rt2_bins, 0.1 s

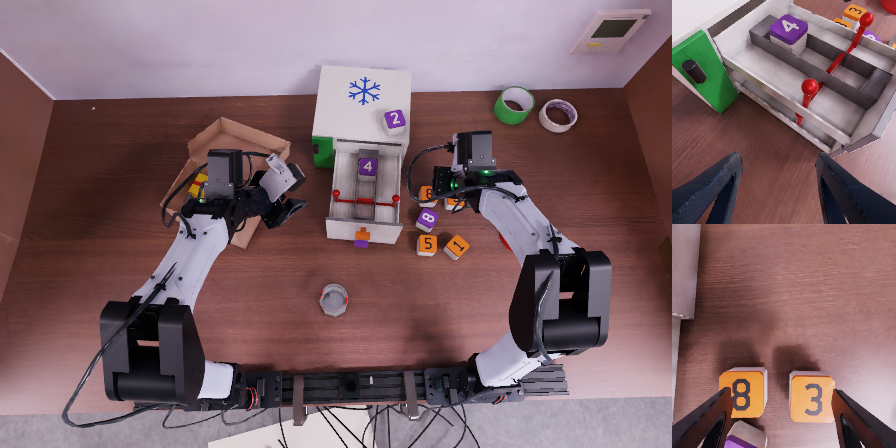R 435 -241 91, 49 -5 -87, -10 -99 0, 65. L 383 111 151, 41 -67 -62, -86 -52 0, 48. Camera 29 34 894, 36 -1 -93, -2 -100 0

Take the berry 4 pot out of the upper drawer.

0 129 138 133 128 128 128 65 128 128 128 128 128 128 126
